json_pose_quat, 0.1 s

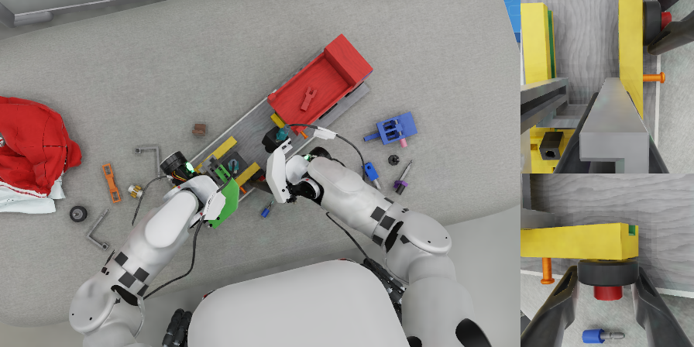R 285 -18 30, 23 60 -76, 42 -77 -48, 29. L 287 41 75, 24 -44 -87, -89 -46 -1, 10. Camera 204 9 1023, 9 -3 -100, -22 -97 1
{"right": {"position": [0.285, -0.018, 0.030], "rotation": [0.294, -0.924, -0.170, -0.177], "gripper": 0.029}, "left": {"position": [0.287, 0.041, 0.075], "rotation": [0.129, 0.825, -0.502, 0.223], "gripper": 0.010}}

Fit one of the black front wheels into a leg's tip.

{"right": {"position": [0.284, -0.019, 0.031], "rotation": [0.294, -0.924, -0.169, -0.179], "gripper": 0.000}, "left": {"position": [0.287, 0.040, 0.076], "rotation": [0.130, 0.825, -0.503, 0.224], "gripper": 0.000}}
